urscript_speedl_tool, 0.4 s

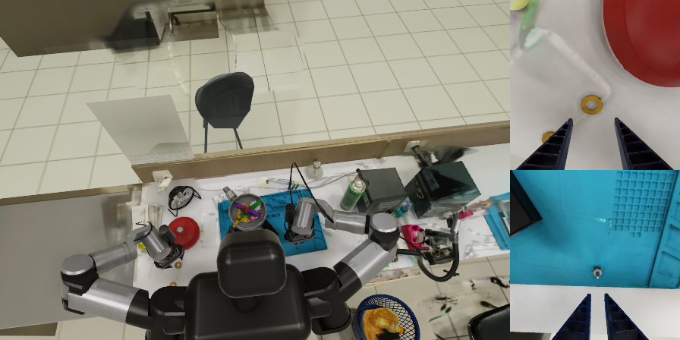R 160 1251 361, 0 100 0, 97 0 22, 16. L -377 1278 287, 0 100 1, 78 0 63, 48. Camera 1323, -2 86 51, 100 2 0

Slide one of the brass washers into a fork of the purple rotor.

speedl(in_tool([0.000, 0.000, 0.000, 0.00, 0.00, 0.00]), a=5) # right
rq_move(214) # right
speedl(in_tool([-0.003, -0.003, 0.038, 0.00, 0.00, 0.00]), a=5) # left
rq_move(136) # left
